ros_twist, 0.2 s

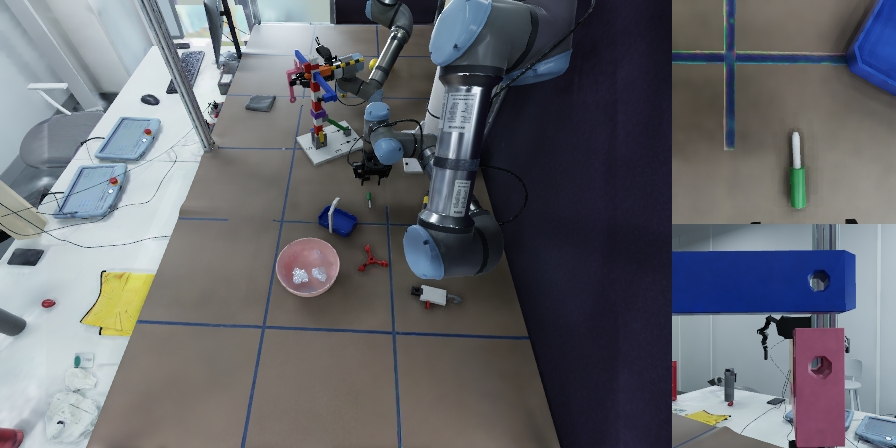R 597 -131 245, 87 49 0, 49 -87 1, 13. L 275 262 85, 0 0 -100, 100 4 0, 57. Camera 360 1117 1016, 3 -58 -82, -100 -4 -2

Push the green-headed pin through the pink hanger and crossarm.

right_twist: {linear: {x: -0.001, y: 0.000, z: 0.009}, angular: {x: 0.03, y: -0.02, z: 0.00}}
right_gripper: {position: 0.000}
left_twist: {linear: {x: 0.000, y: 0.000, z: 0.000}, angular: {x: 0.00, y: 0.00, z: 0.00}}
left_gripper: {position: 0.057}
